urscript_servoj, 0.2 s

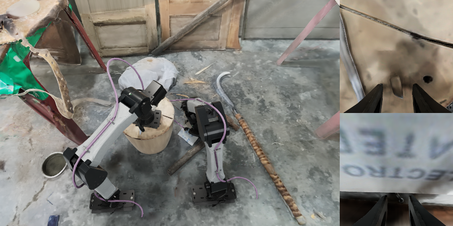R joints 11 122 75 -65 19 -39, 290 -230 14, -28 -39 -88, 80 -59 0, 24. L joints -42 95 106 -89 -6 -29, 254 31 272, 23 -5 -97, -21 -98 0, 33. Camera -127 -43 968, 52 -1 -85, -6 -100 -2
servoj([0.1851, 2.1278, 1.3129, -1.1369, 0.3342, -0.6777]) # right
rq_move(186) # right
servoj([-0.7252, 1.6632, 1.8471, -1.5518, -0.1107, -0.4991]) # left
rq_move(161) # left

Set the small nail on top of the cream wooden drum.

servoj([0.1697, 2.1136, 1.2819, -1.0766, 0.3021, -0.6879]) # right
servoj([-0.7157, 1.6768, 1.8408, -1.5460, -0.0936, -0.4915]) # left
rq_move(160) # left
